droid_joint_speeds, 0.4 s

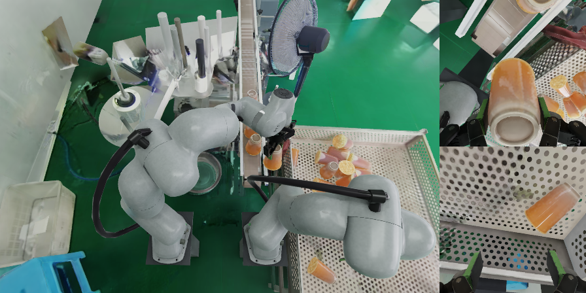R joints -128 16 25 -147 -20 137 -5, -83 -551 2, -3 37 -93, -98 -18 -4, 88. L joints -36 9 -18 -117 -11 123 -91, 302 -261 209, -18 -8 -98, 69 -72 -7, 66. Camera -162 -27 1178, 45 1 -89, 1 -100 -1

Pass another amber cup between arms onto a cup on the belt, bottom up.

[0.25, 0.21, -0.37, 0.12, -0.40, 0.12, 0.92, 0.00, -0.01, -0.14, 0.03, -0.23, 0.29, 0.15, -0.25, 0.50]
